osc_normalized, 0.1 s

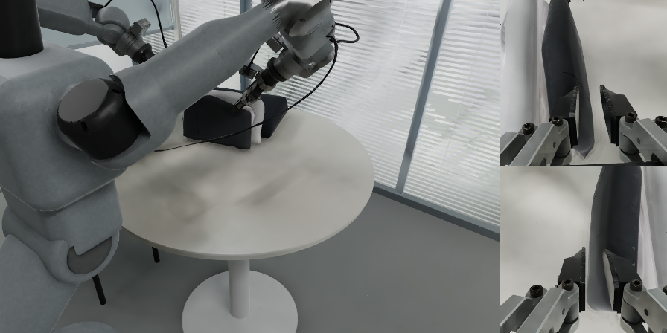R 519 -19 142, -19 66 -72, 93 36 8, 18. L 474 127 147, 22 -69 -69, -97 -23 -8, 18. Camera -289 -696 635, 66 51 -55, 61 -79 0

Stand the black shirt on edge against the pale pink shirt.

[-0.013, -0.007, 0.052, 0.000, 0.000, 0.000, 0.64, -0.018, -0.007, 0.052, -0.001, -0.004, 0.001, 0.64]
